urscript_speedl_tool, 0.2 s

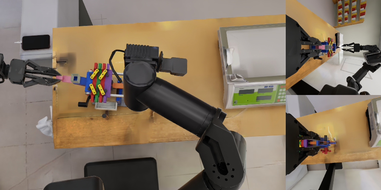R -11 860 237, -5 100 0, -7 0 -100, 24. L -324 900 260, 94 34 -6, -7 0 -100, 14. Camera 1113, 0 98 21, 100 0 0

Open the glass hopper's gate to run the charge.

speedl(in_tool([0.000, 0.000, 0.000, 0.00, 0.00, 0.00]), a=5) # right
rq_move(194) # right
speedl(in_tool([0.008, -0.001, 0.009, -0.01, 0.02, 0.01]), a=5) # left
rq_move(191) # left
